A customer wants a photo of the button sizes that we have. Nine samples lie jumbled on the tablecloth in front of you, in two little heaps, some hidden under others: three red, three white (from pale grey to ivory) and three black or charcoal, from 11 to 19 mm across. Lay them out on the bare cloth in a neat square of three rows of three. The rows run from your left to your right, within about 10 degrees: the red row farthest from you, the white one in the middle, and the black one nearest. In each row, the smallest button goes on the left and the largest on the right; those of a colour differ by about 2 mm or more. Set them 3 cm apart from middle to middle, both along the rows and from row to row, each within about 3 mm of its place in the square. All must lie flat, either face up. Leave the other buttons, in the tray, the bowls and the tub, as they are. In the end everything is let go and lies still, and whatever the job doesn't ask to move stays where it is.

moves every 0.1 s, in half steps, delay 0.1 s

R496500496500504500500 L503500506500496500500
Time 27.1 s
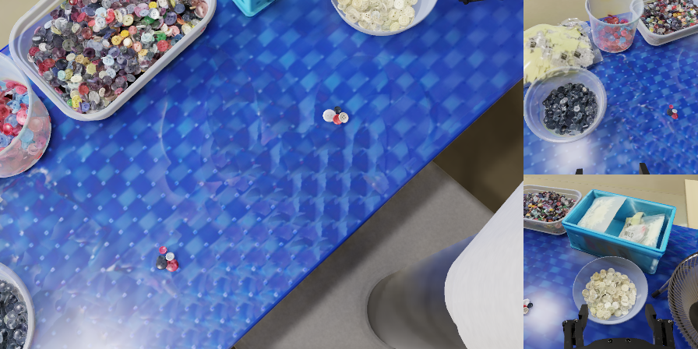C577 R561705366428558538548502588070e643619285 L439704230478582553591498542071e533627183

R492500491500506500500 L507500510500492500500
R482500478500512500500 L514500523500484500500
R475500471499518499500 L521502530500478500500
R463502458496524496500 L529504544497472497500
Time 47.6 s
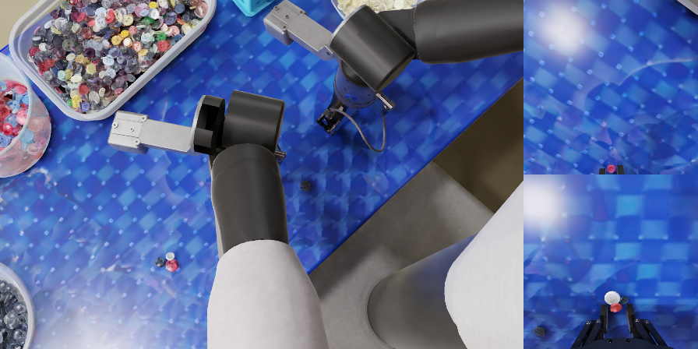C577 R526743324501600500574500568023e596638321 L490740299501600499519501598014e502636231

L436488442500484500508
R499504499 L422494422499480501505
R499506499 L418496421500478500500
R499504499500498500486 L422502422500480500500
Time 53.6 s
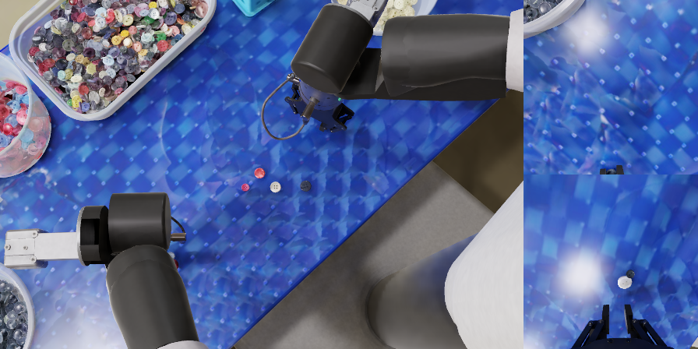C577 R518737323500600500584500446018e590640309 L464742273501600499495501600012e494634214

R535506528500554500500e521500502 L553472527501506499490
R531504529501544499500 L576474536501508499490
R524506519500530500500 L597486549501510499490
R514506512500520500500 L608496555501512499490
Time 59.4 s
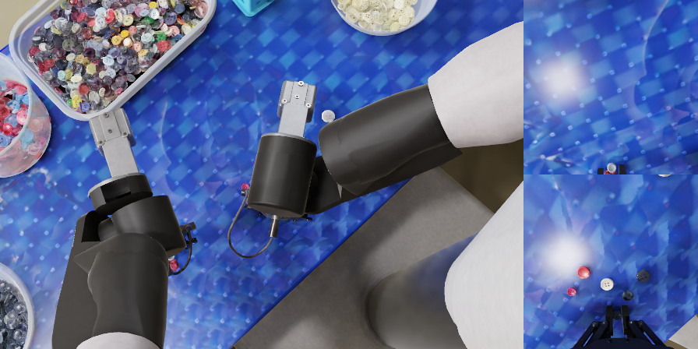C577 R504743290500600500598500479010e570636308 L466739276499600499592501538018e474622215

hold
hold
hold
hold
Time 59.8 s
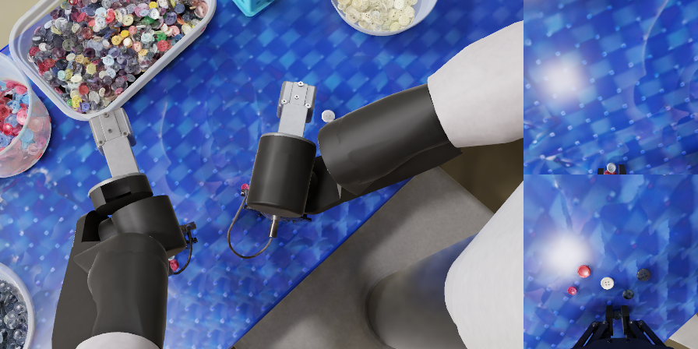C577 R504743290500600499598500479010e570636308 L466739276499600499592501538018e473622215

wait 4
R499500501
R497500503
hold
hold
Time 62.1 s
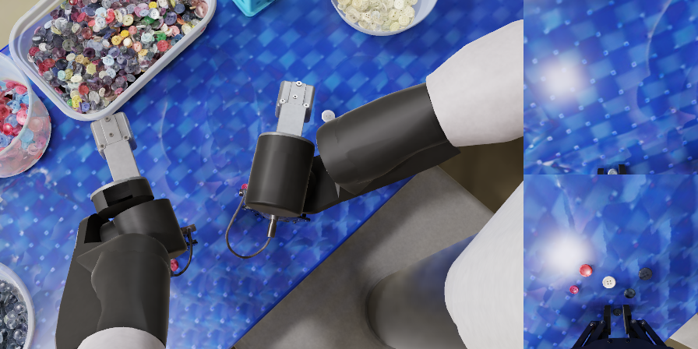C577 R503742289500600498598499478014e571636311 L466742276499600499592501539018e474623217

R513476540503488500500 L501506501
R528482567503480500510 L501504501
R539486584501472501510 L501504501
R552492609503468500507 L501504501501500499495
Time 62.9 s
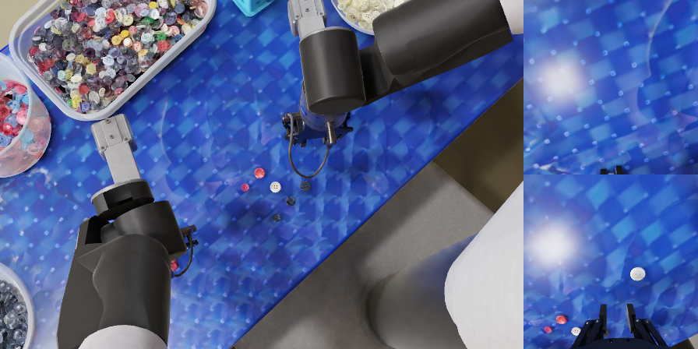C577 R518738320500600499599500516024e585632335 L466744276499600499592501539011e475623218

R526508556503486500500
R512504524500492500500 L503494500
R507502513 L503486500
R501500504 L515478507501488499490
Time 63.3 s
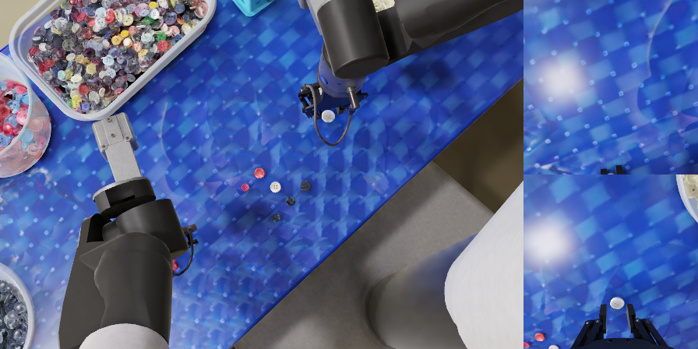C577 R521738327500600500597500522024e588630339 L466743276499600499592501539011e475623217

L527474513501476499490
L553474529500458497491
L570474541500442497491
L594486557503430497491
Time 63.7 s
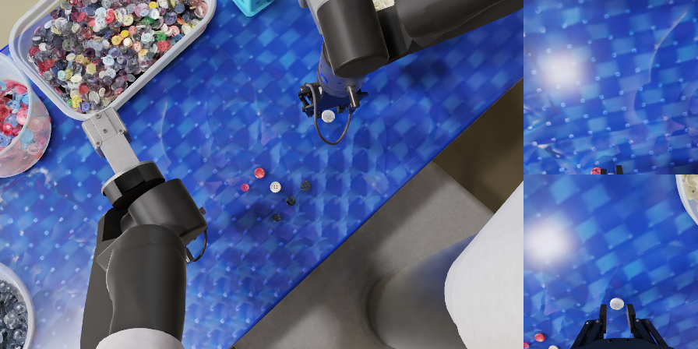C577 R521738327500600500597500522024e588630339 L474737281499600498577502564011e481627216

L599498557503426497491
L599514552502430496491
L590524547500434497491e592536544
L567530533500450497491e574524540
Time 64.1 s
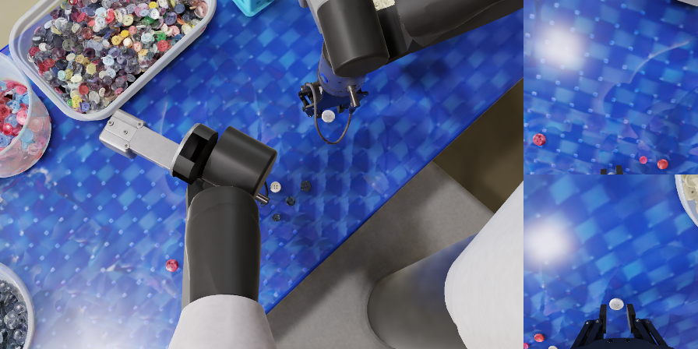C577 R522738327501600500597500522024e588630339 L490738292498600499536501593011e495635222

L555530522502466496491
L523522506499484499491
L511514503
Re494494508 L501508501
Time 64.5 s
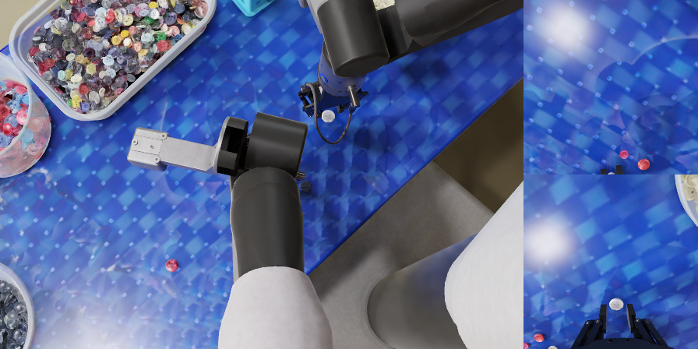C577 R522738327501600500597500522024e588630340 L497742294501600499521501598011e503637227

Re494494508 L497502503
R498500504
hold
hold
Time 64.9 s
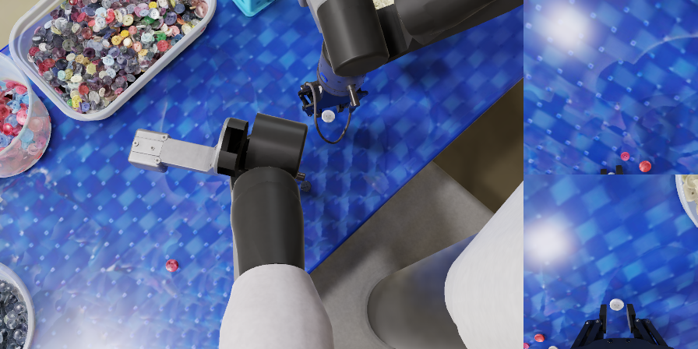C577 R521738327500600500597500523024e588629340 L497743294501600499521501598011e504637227

hold
hold
hold
hold
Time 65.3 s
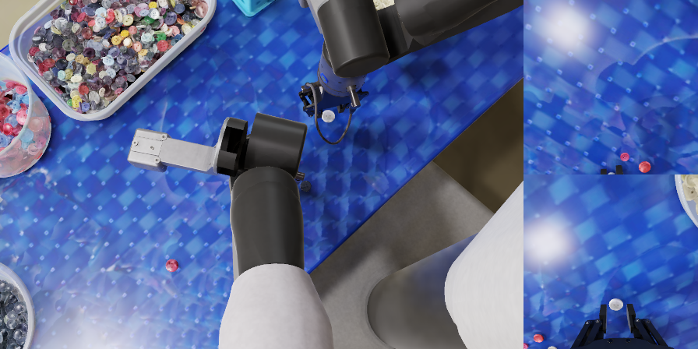C577 R522739327501600500597499523024e588629340 L497743294500600499521501598011e504637227

hold
R500500497 L500500500500500500514
R502500496 L500500500500500500506
R503500492
R503500492
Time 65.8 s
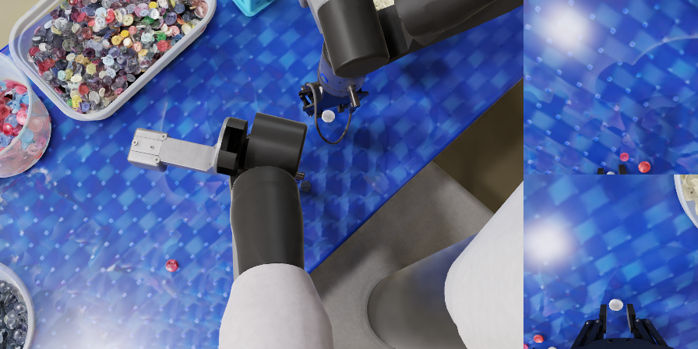C577 R522739327500600500598500522024e588629340 L497743294500600499521501598017e504637227

R503506494 L500494500
R500512497 L500486500
R501516499 L487480490
R501514499 L478478477500496500500
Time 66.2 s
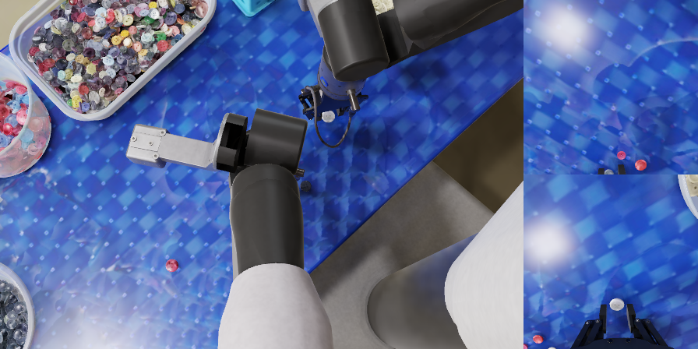C577 R522740326500600500598500522024e587629340 L496740295500600499522500598016e502637225

R503512500 L454482458500494500507
R501510499 L440488446499494499507e464490451
R501508499 L421494432497492500505
R501506499 L412494432499492501500
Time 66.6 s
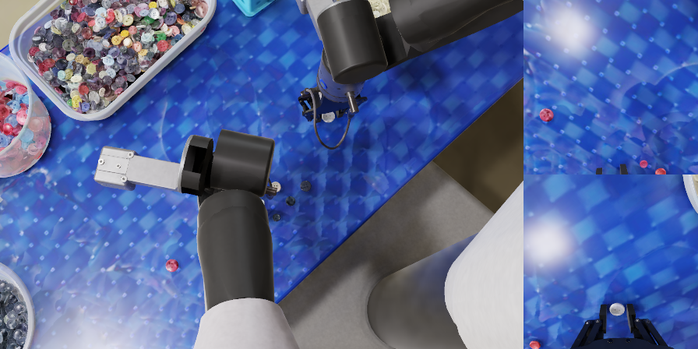C577 R522742326500600500598500522024e586630339 L485738285501600499518501598022e497635217

R501504499 L415498437501492501500
R501504499 L425504439500494500500
R501504499500500500496 L447508451
R501504499 L461510462499496501500
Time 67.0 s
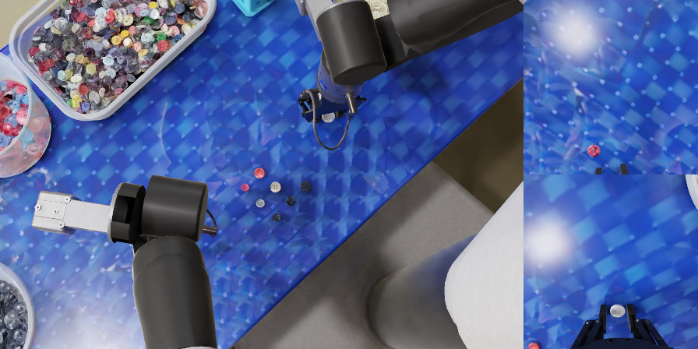C577 R522743326500600500598500522023e586630338 L470738274501600499514501599022e492633211

R501504499500500500487 L481506483
R501502499500498500489 L492502491
R501500499500498500493
R501500499500500500493
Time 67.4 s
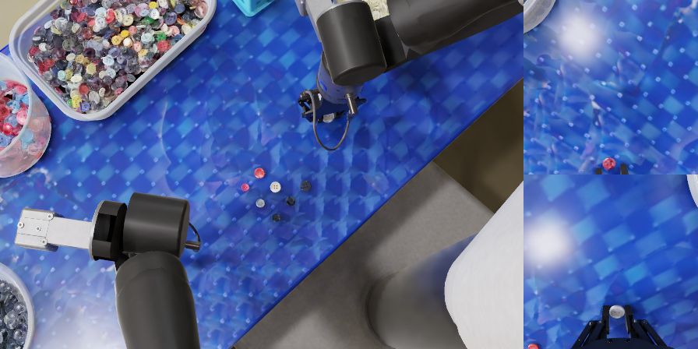C577 R522743326500600500598500522017e586630338 L468739273500600499513501599022e491632209

R501500499500500500493
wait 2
R501492499
R501484501
R490478490
R481474477500504500490
R463472450500508500490
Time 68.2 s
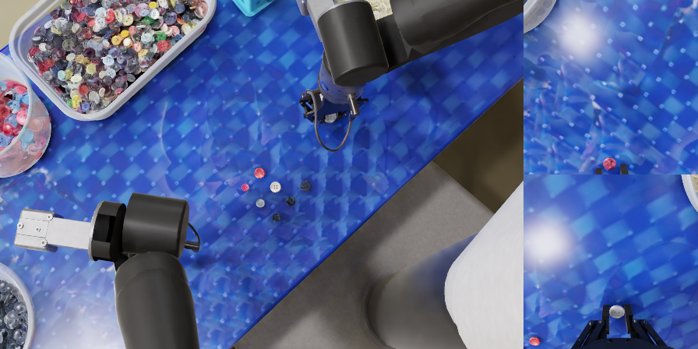C577 R521740324501600500598499521017e585630338 L468739272500600499512501599022e491632209

R452472433499512501490
R444492421497512503490
R448514423499510501490
R462526440500508500490
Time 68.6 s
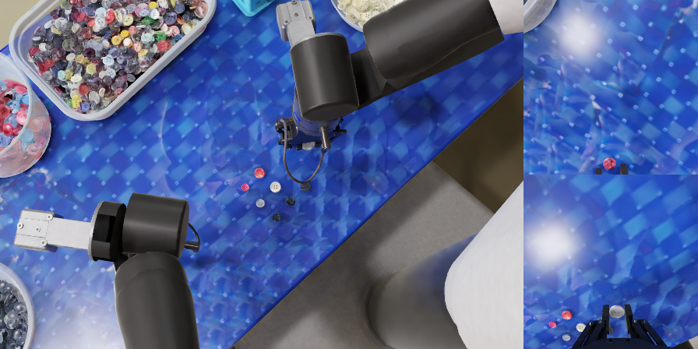C577 R511738311500600500599500513017e579632331 L468739272500600499512501599022e491632209

R473526457500506500490
R488520481
R496514493
R500508500
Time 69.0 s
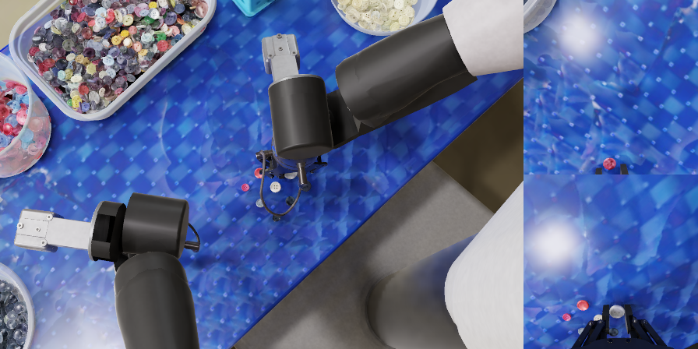C577 R508742305500600499599500510017e574634325 L468739272500600499512501599022e491632209

hold
hold
hold
hold
R499500501
R497498503
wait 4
R500500500500500500514 L501508499
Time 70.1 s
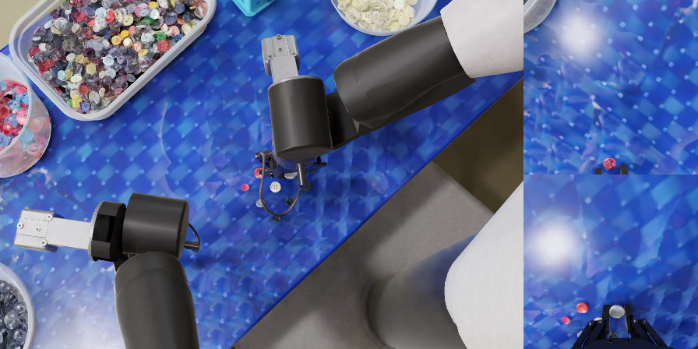C577 R508743305500600500599500510017e573634324 L468739272500600499512501599022e491632209

R500500500500500500506 L501514499
L501516499
L501514501
R500494500 L501510501
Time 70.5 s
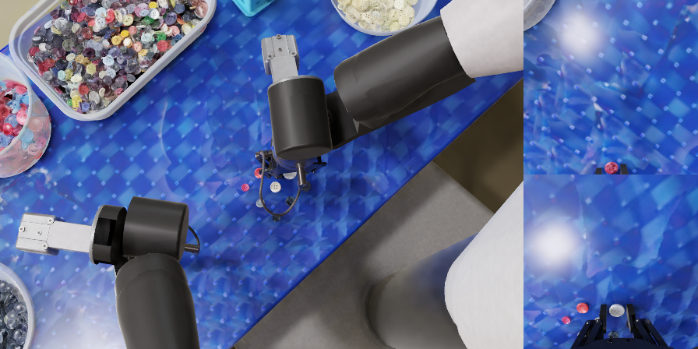C577 R508743305500600500599500510023e573634324 L467741272500600499512501599022e491632210

R500486500 L503510500
R511474512500496500500 L503508503
R522466523500490500500 L503506503
R544452543501478501540 L503504503
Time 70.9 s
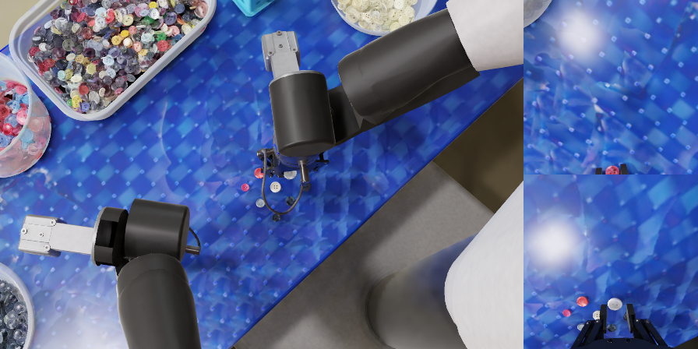C577 R510738307501600499599499514023e578632330 L468743272500600499512501599022e491632211

R560442556501470501540e565470588 L501504501
R575438569503466500536e573456596 L501504501500500500496
R579436577503462500518 L501504501
R576462571500464500507 L503504500500500500488
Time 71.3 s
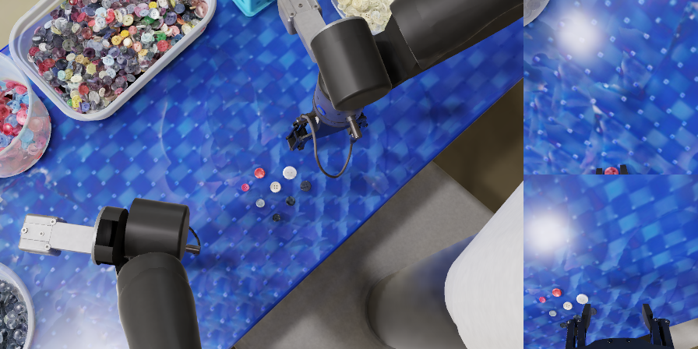C577 R523726318500600500593500538068e590626344 L467743272500600500512500599020e491633211

R572488567500468500500 L501502499500500500490
R556500549501478499500 L501502499500500500494
R540500536501486499500 L503502500500502500494
R518498516500492500500 L503494500500502500494
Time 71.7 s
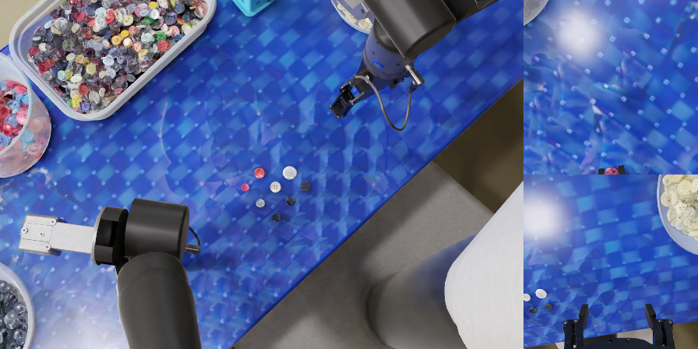C577 R534724327501600500585500552070e599620353 L467743272500600499512500599016e491633211

R508500509 L503486500
L513478510500498500490
L521474522
L543474548501496499490
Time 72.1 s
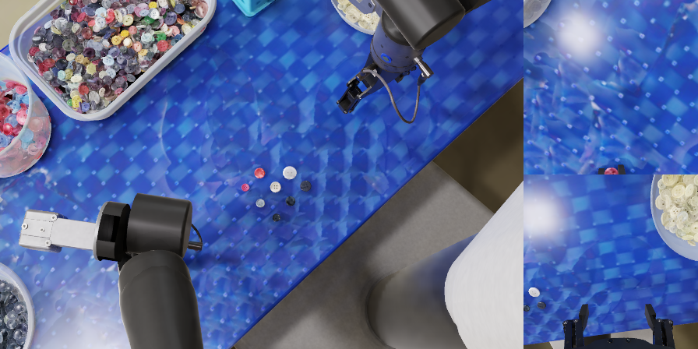C577 R535724329501600500584499554070e600618354 L469740274500600499512501599016e492633212

L561474566501494499490
L579484585501494499490
L586494595501494499490
Re493492510 L589498598501492499490
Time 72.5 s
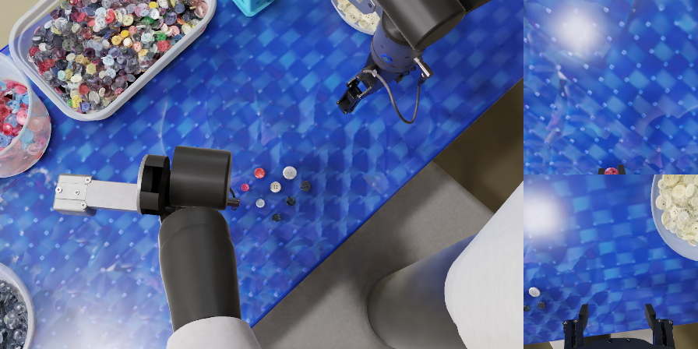C577 R535724329501600500584499554070e600618354 L483737288500600499507501600016e498635220

Re493490510 L586498598501492499490e555510586
L577510586500494500490e548502587
L573520579500494497490
L548524553499496499490
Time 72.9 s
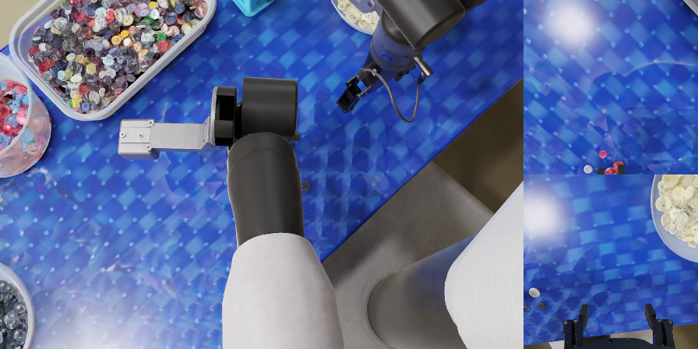C577 R535724329501600500584499554070e599617355 L498739305501600499502501600016e506637236

L533522540
L514518517
L504512507
L499506501
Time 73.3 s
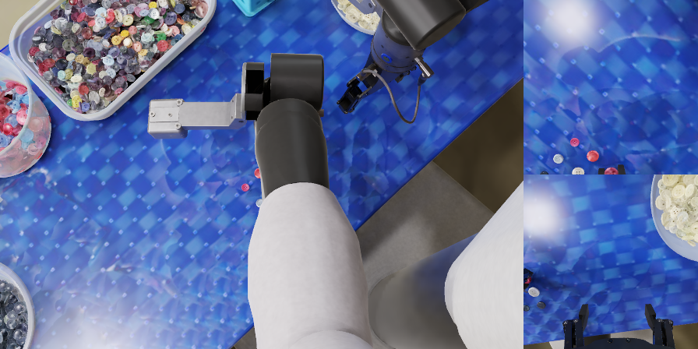C577 R535724329501600500584499554070e599617355 L502743310501600499501501600016e509635245

Le490498501
Le489498500
L494500500
L496500498
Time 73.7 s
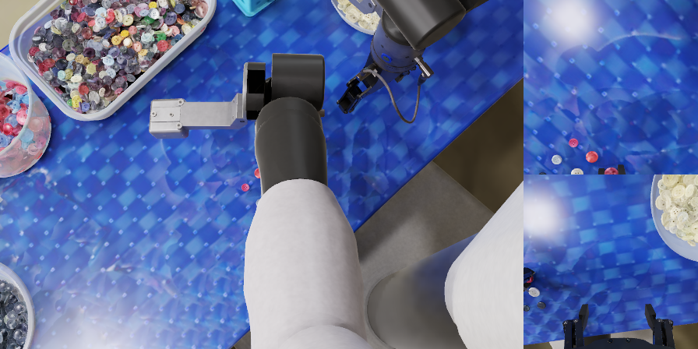C577 R535724329501600500584499554070e599617355 L503743310501600499501501600016e508634245

hold
hold
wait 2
L500500500500498500514
L501500501500498500506
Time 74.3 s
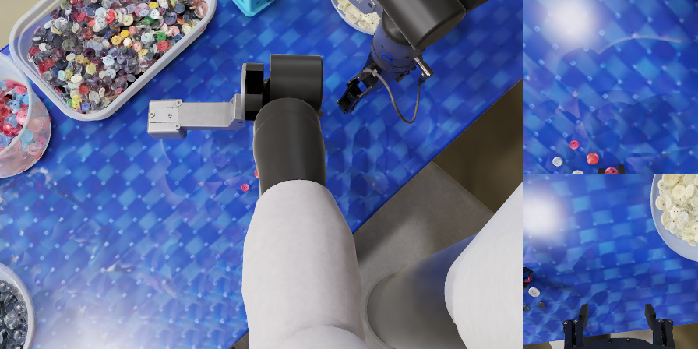C577 R535724329501600500584499554070e599617355 L502743310501600499500501600017e508634245

hold
hold
hold
hold
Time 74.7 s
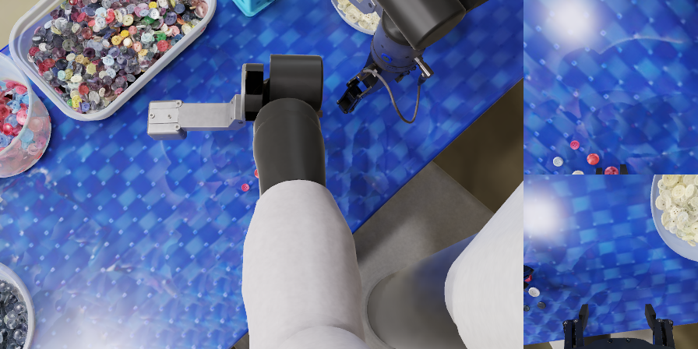C577 R535724329501600500584499554070e599617355 L502743310501600499500501600022e508635245

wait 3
L500494500
L500486500
L492474483500510500500
L487468466500518500500
L473456437500534500540
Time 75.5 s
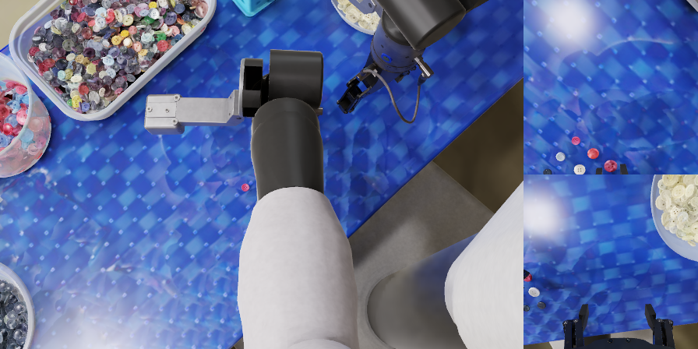C577 R535724329501600500584499554070e599617355 L501739309501600499504501600022e505635240

L466444419500546500540e433498393
L455440401500554503537e422484381
L451438394500560503518
L454462397499556501508
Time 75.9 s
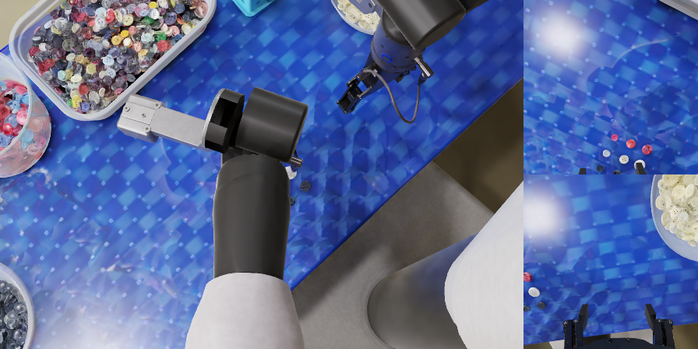C577 R535724329501600500584499554070e599617355 L493726291501600500542500591068e493633219

L457488403499550501500
L469500427499538501500
L476502446499526501500
L491500473500514500500
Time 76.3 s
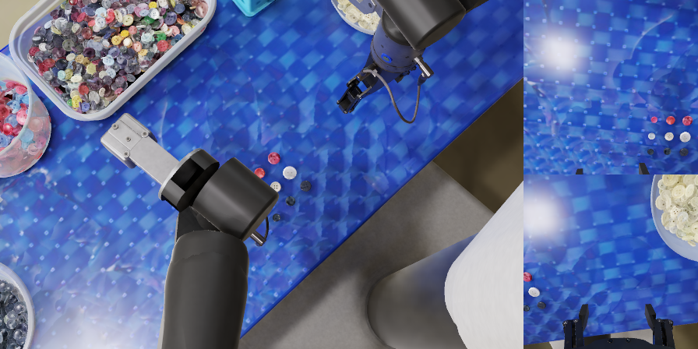C577 R535724329501600500584499554070e599617355 L487724278500600499564500577070e484628206

L495500489
hold
hold
hold
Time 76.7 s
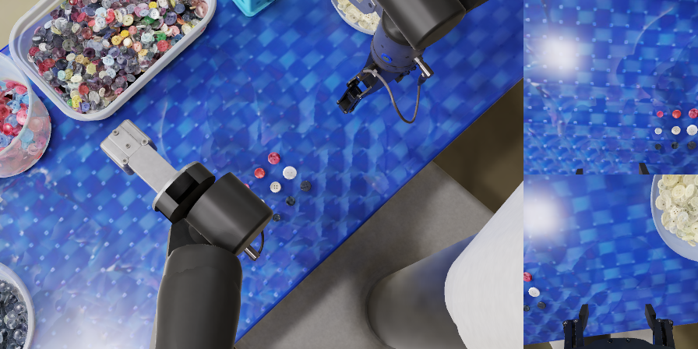C577 R535724329501600500584499554070e599617355 L486724276500600499567501574070e483626204

hold
hold
hold
hold
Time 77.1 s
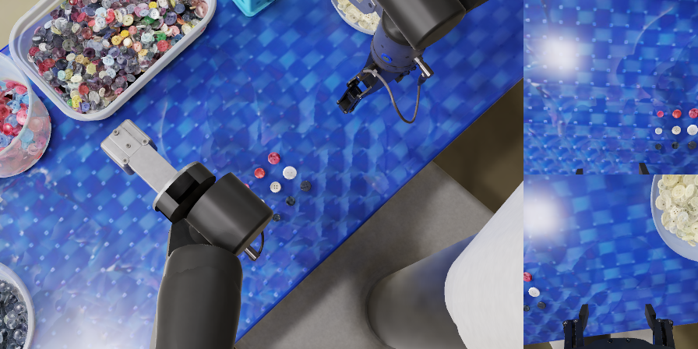C577 R535724329501600500584499554070e599617355 L486724276500600499567501574070e483626204

hold
hold
hold
hold
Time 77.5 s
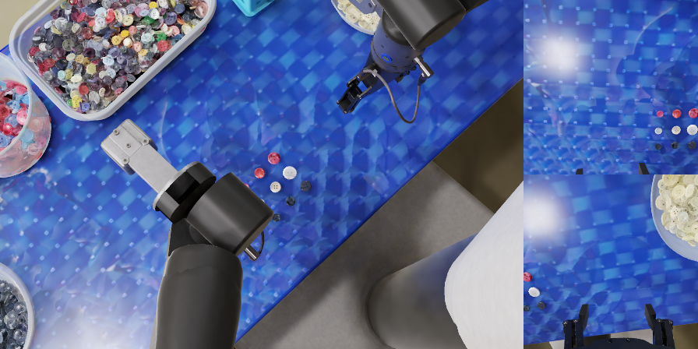C577 R535724329501600500584499554070e599617355 L486724276500600499567501574070e483626204

hold
hold
hold
hold
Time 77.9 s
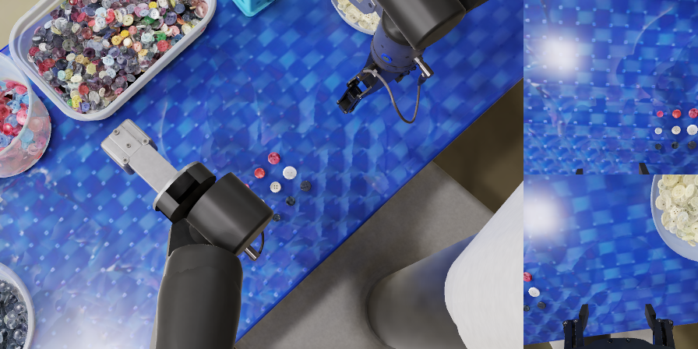C577 R535724329501600500584499554070e599617355 L486724276500600499567501574070e483626204

done
